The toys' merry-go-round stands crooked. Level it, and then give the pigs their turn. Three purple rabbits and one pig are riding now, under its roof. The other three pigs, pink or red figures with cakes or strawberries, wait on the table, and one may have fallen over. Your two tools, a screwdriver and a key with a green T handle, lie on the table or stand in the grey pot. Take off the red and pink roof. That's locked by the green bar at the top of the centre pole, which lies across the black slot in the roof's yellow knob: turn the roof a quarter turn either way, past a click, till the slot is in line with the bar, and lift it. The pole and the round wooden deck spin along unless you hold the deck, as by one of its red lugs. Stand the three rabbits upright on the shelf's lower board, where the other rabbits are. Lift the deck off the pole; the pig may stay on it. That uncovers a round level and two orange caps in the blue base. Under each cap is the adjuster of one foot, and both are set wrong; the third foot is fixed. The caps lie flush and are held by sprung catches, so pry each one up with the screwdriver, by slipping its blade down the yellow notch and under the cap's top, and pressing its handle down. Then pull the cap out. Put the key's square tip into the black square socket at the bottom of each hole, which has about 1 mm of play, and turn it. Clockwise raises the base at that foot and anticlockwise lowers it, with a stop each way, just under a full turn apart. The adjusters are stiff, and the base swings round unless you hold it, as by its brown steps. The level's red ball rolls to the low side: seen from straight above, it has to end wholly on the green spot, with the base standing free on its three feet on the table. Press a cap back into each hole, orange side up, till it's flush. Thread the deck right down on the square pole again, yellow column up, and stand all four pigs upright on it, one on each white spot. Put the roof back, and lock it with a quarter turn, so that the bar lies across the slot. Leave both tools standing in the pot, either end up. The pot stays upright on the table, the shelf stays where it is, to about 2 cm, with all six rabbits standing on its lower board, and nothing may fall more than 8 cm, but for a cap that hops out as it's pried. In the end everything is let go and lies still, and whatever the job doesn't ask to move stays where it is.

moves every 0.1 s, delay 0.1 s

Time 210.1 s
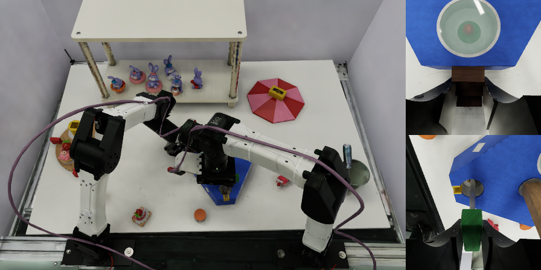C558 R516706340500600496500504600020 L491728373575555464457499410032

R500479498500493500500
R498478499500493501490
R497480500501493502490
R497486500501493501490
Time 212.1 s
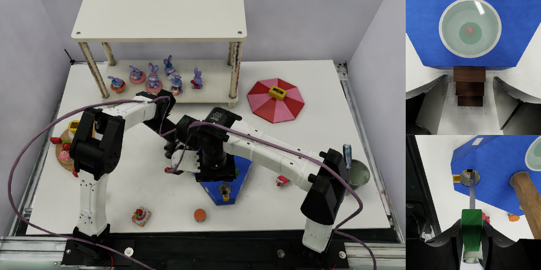C558 R515695339499600506491494599020 L491727373575555464458499409063

R540473496508515507490 L477471499497501504500
R556480503503522504490 L472469502499500505500
R573488508498528502490 L476470492503499511500
R584490511496532502490 L481469483508499518500
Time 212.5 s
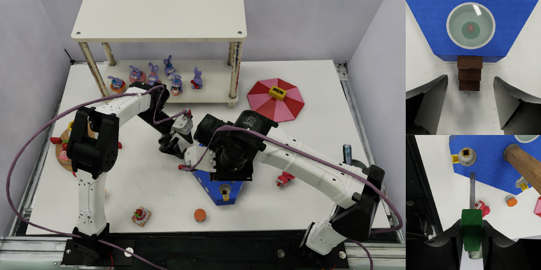C558 R529685339492599514506486599020 L485718375575555464460495409063

R585491508496534504490 L489469462513499526495
R583492504497533505490 L496473444514498532495
R576496502498532505490 L502491430513498535495
R570500502498531505490 L505505431514497535500
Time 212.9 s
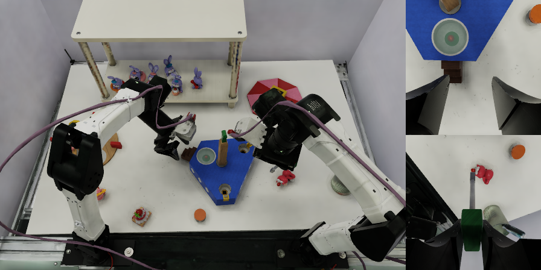C558 R558680343495598518545486588020 L486703358561573470457499410058

R564502503498529506490 L506523437514495534500
R560503504499528506490 L507533443516494532500
R559502503500527507490 L511538454516495527500
R558501502501526507490 L515539463517495522500
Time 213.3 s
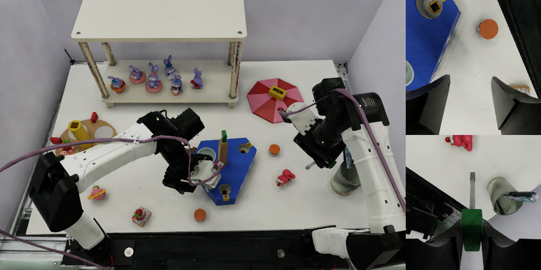C558 R581679344498598520574488566020 L490707332535590474451494413057

R559500502502525507490 L518535478516495516500
R558498503503525507490 L520534488514496513500
R551500505502521507490 L517532498511497511500
R545503506501519507490 L513529503509498509500
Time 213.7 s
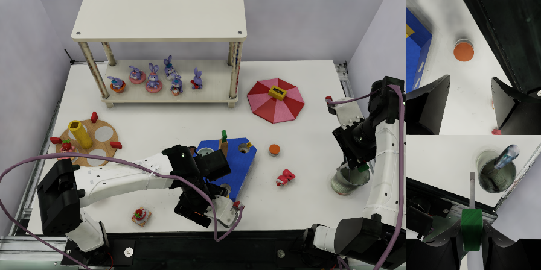C558 R602678342501598521592491538020 L495714320521596481450494414057

R531505507500513506490 L510518508509499505500
R522505507500509506490 L509510511508499501500
R511504507501505504490 L509506513508499500500
R505502506502502504490 L508506513507499500500
